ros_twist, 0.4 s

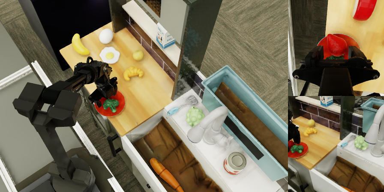R 195 168 175, -1 -2 -100, 99 14 -2, 47. Camera 45 -243 993, 27 37 -89, 81 -59 0

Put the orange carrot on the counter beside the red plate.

twist: {linear: {x: 0.003, y: -0.140, z: 0.080}, angular: {x: 0.01, y: -0.13, z: -0.06}}
gripper: {position: 0.038}
